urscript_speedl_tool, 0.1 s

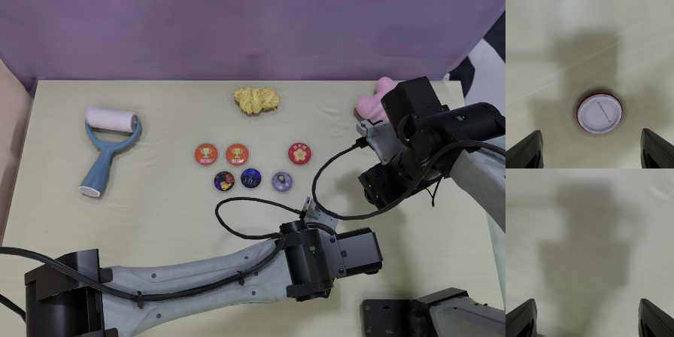R 231 620 161, -1 100 0, 88 1 47, 67. L 80 665 29, 12 99 4, 92 -9 -38, 64. Camera 744, -1 95 30, 100 1 0

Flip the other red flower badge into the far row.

speedl(in_tool([0.000, 0.000, 0.000, 0.00, 0.00, 0.00]), a=5) # right
rq_move(79) # right
speedl(in_tool([-0.023, 0.034, 0.010, 0.00, 0.00, 0.00]), a=5) # left
rq_move(85) # left
